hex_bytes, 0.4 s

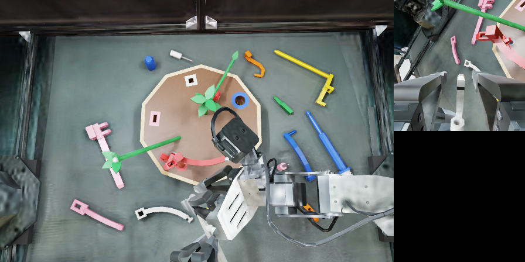R -13 517 4, -78 62 2, 50 62 60, 32. L 15 554 -72, 50 65 57, 78 -63 4, 10. Camera 718, -1 98 22, 100 1 0

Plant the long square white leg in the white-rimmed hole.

7FD7FD7FD80680C7FA7E37FD80D7FE800800800FFF
